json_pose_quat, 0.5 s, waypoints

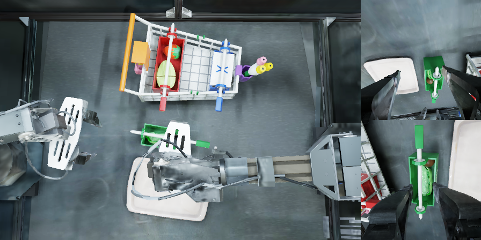R 34 -1 132, 26 -14 -95, -94 16 -28, 27. L 51 199 138, -5 -26 -97, 98 -20 0, 61. Camera 0 1 862, 14 -1 -99, 0 -100 1
{"right": {"position": [0.034, -0.001, 0.132], "rotation": [0.056, -0.631, 0.761, -0.141], "gripper": 0.027}, "left": {"position": [0.051, 0.199, 0.138], "rotation": [0.084, 0.768, 0.627, -0.102], "gripper": 0.061}}

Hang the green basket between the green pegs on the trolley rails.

{"right": {"position": [0.046, 0.034, 0.125], "rotation": [0.076, -0.638, 0.760, -0.097], "gripper": 0.028}, "left": {"position": [0.041, 0.222, 0.151], "rotation": [0.059, 0.776, 0.624, -0.070], "gripper": 0.062}}
